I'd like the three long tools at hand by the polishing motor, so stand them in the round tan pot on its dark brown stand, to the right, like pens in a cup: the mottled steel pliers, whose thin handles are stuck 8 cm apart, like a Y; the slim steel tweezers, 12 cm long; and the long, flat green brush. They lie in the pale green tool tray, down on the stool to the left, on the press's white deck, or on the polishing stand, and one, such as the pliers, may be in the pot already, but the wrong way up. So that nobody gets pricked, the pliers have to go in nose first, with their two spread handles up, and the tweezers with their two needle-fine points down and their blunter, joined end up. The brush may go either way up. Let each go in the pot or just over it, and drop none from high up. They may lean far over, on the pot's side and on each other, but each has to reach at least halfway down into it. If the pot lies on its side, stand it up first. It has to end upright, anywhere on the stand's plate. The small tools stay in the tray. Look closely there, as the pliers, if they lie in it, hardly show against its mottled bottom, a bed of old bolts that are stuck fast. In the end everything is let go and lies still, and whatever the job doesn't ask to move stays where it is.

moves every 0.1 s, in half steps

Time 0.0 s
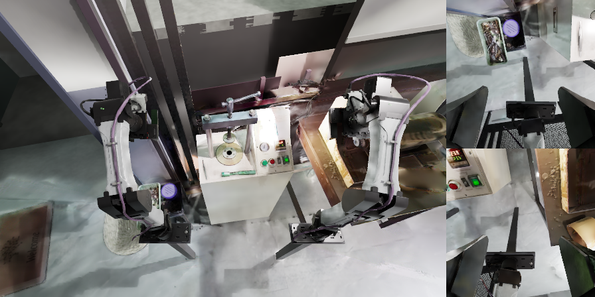C558 R603670366502589546600499498087 L424670367500589545600500500087

R506502499510488500500
R512502500518476500500
R526514470522480506491
R535516444524486509491
R545532419524500517486
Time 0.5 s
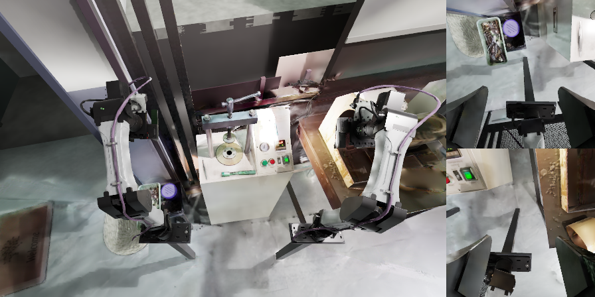C558 R610676358497587549600504499077 L424670367500589545600500500087

R549542412527508523492
R554556417534522524487
R558564425540532524492
R567568437548540515487
R580570445554544503492
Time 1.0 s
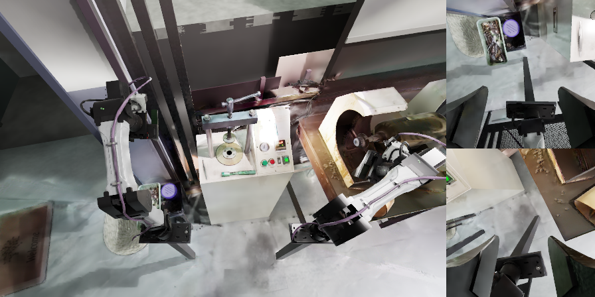C558 R625693336503578562591524466058 L424670367500589545600500500087

R591572448552544487487
R601570446548544474492
R605568446541542463487
R610564440535542454492
R611562434525538442489
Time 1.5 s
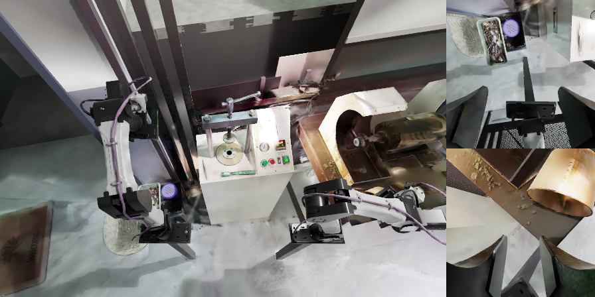C558 R642716319535562570572529437039 L424670367500589545600500500087

R614560427515534434494
R598550433504528432500
R587544439498524433500
R568526455494518440500
R556512464491514447500
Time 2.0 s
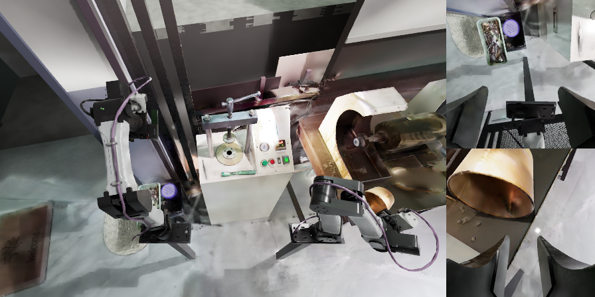C558 R652735307565548559562511423034 L424670367500589545600500500087

R531502483495506464500
R509506496498502482500
R503500504500498490500
R501496504503498493500
R505492503
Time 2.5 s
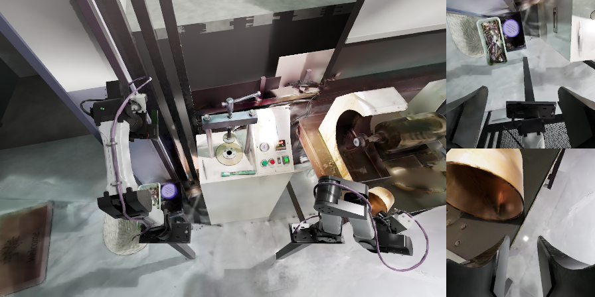C558 R653737306570544556561503421034 L424670367500589545600500500087

R503492504
R501494504
R501494504
R501494506
R501496506
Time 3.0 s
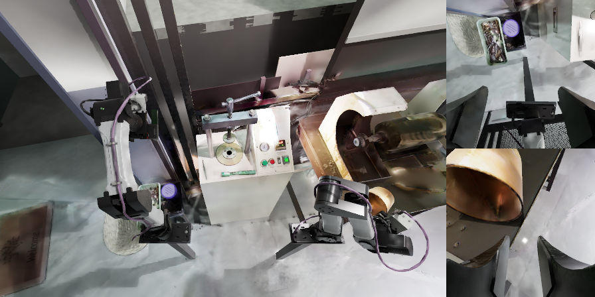C558 R654736306571542557561503421034 L424670367500589545600500500087

R499498504
hold
hold
hold
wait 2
R525496501497504496500
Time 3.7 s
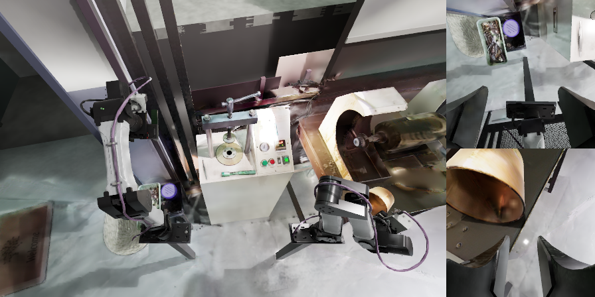C558 R654736306571541558562504421034 L424670367500589545600500500087

R550490504496506491500
R562498514496508491500
R571502516496510489500
R564504513494510489500
R557504511494510491500
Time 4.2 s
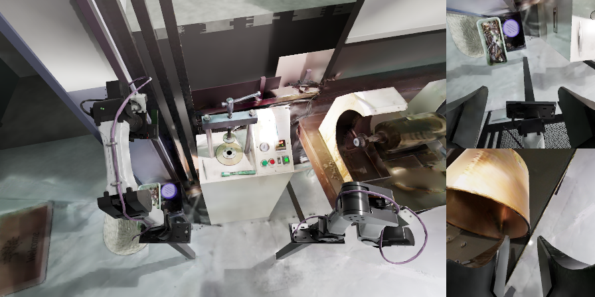C558 R659740312568542560563507423034 L424670367500589545600500500087

R552498506494510489500
R548496504494510491500
R537496502494506493500
R529498502495502495500
R526494497495502495500
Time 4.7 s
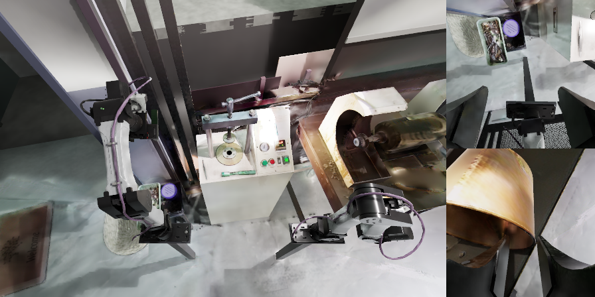C558 R661743316568542560564507423034 L424670367500589545600500500087

R525494493494502493500
R525490493494504493500
R525490493494502493500
R525490493494502493500
R525490493494504493500
